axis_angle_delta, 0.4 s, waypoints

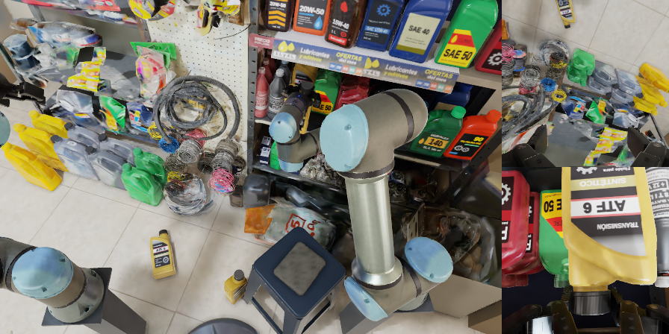R 624 -250 830, 89 -37 -28, 40 92 4, 43. L 372 532 1026, 49 -2 -87, -1 100 -3, 87. Camera -293 -24 1635, 59 -2 -81, -3 -100 0

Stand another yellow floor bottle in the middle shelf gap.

right position: 2.6 -0.5 -0.4; rotation: 0.49 0.81 -0.33 1.0; gripper: 0.4
left gripper: 8.8
